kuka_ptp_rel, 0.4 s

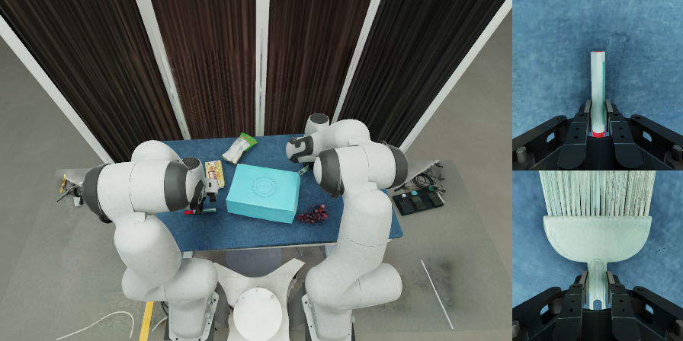R joints 4 28 -1 -120 -1 148 11, 579 -216 51, -1 -2 -100, -78 -62 2, 20. L joints 3 8 0 -160 10 162 31, 350 270 35, -9 5 -99, -99 -14 8, 14. Camera -149 8 1164, 53 2 -85, 2 -100 0

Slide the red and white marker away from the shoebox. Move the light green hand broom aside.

R: PTP_REL {A1 -2.58, A2 2.73, A3 -1.77, A4 -0.86, A5 1.92, A6 3.37, A7 2.60}
R: GRIP(0.0)
L: PTP_REL {A1 -0.07, A2 0.32, A3 0.04, A4 -0.12, A5 0.42, A6 0.55, A7 -0.41}
L: GRIP(0.0)
